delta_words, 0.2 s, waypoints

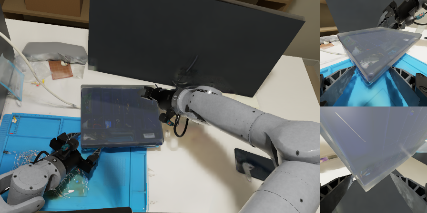R 126 818 579, -55 66 51, -80 -59 -10, 82. L -49 856 410, 46 44 77, 86 0 -52, 75. Camera 893, 17 82 55, 98 -20 0

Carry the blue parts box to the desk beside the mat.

R left 7 up 1 near 5 tipaway 0 open 1 L right 7 up 3 away 2 tipaway 0 close 1
